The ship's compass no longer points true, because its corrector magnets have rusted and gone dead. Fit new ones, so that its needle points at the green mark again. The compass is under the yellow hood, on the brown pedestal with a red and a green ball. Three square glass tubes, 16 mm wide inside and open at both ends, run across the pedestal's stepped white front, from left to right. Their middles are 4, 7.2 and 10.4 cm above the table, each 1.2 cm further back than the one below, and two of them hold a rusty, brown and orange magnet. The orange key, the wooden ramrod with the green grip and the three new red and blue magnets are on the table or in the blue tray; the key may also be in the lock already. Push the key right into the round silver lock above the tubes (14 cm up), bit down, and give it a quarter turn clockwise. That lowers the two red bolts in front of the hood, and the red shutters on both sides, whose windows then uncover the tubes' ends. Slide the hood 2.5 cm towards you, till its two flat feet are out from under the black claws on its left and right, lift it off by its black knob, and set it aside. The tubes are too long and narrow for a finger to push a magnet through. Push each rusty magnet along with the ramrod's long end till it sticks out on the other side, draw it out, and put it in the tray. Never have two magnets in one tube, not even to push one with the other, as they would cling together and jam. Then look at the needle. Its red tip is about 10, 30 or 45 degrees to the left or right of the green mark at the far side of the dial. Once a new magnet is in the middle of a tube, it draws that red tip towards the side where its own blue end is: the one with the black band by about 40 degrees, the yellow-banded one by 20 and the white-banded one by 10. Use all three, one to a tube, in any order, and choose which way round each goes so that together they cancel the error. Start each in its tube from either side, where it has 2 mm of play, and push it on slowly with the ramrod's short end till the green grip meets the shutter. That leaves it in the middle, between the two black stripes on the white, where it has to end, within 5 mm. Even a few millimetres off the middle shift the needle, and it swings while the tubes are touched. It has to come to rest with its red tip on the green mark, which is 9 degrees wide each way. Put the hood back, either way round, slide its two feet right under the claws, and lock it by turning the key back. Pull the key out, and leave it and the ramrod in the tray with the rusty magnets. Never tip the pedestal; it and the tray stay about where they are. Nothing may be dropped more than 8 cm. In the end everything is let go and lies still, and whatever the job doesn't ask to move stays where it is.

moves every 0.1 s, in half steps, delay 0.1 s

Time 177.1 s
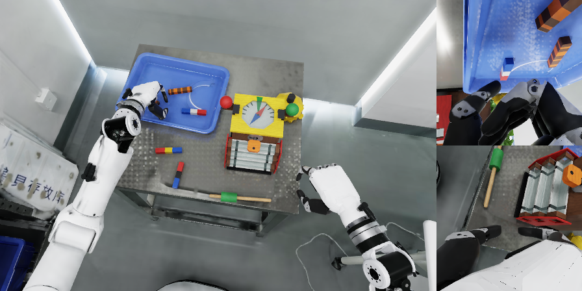C566 R545667298449580532489457590021e583668193 L457683359575565512492490599019e414667267

L481474388489506492500
L483500389487506492500
L486540409489504492500
L489560434493502495500e499556433
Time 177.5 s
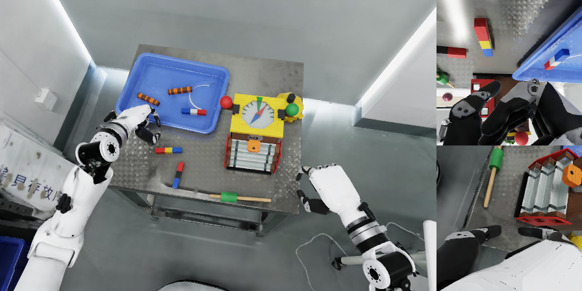C566 R545667298449580532489457590021e583668193 L454680339579561505496498600019e404673259

L493568461494502497500e520552442
L501562480
L501534494
L499514496
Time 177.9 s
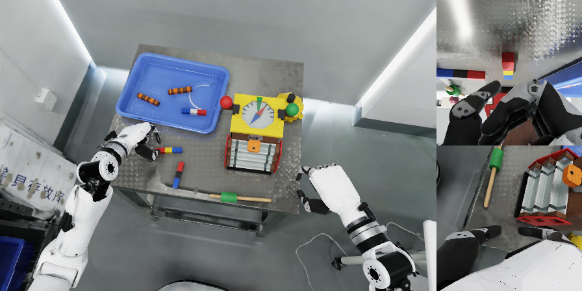C566 R545667298449580532489457590021e583668193 L453691334580560502497500600019e405680251

hold
hold
L500508498
L500514498
L500516498
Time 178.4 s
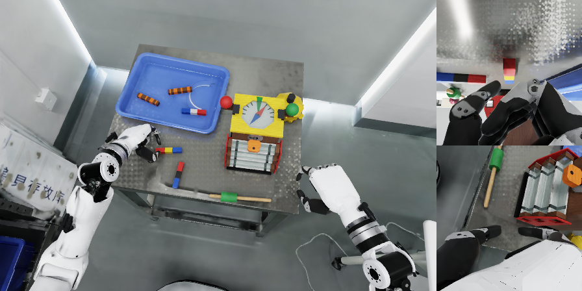C566 R545667298449580532489457590021e583668193 L453692334580560503497500600019e405681249

L498516498
L498516498e518512488
L500516498e520512489
L502516498
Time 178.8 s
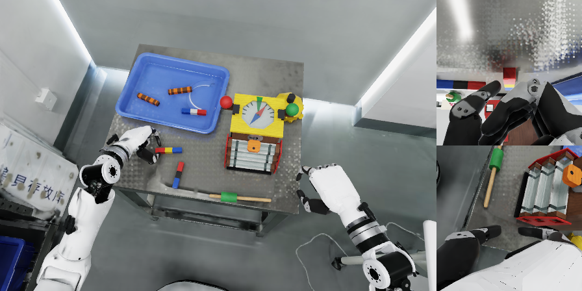C566 R545667298449580532489457590021e583668193 L453695333580560502497500600019e407682248

L500516500
L498514498
L500516498
L500516500
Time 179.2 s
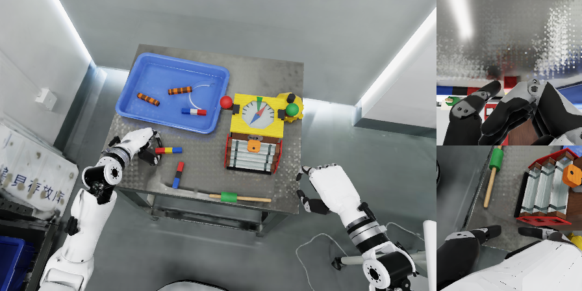C566 R545667298449580532489457590021e583668193 L453697333580560503497500600019e408683247

L500516498
L500500500500500500500
L500500500
L500500500
